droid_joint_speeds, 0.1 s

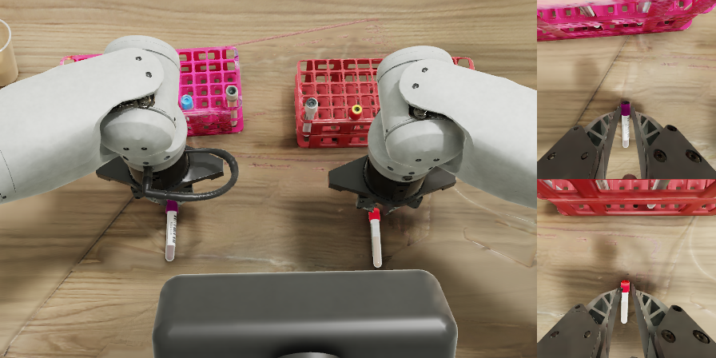R joints -28 -43 7 -104 149 33 -78, 378 -146 28, 4 0 -100, 0 -100 0, 20. L joints 27 -47 -6 -99 -150 32 77, 393 129 27, 4 0 -100, 0 -100 0, 21. Camera -8 18 852, 46 -2 -89, -2 -100 2

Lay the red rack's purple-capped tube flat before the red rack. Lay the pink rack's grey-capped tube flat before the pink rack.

[0.42, 0.40, -0.23, -0.51, -0.20, -0.19, 0.17, 0.75, -0.50, 0.18, 0.23, -0.61, 0.04, -0.37, -0.01, 0.74]
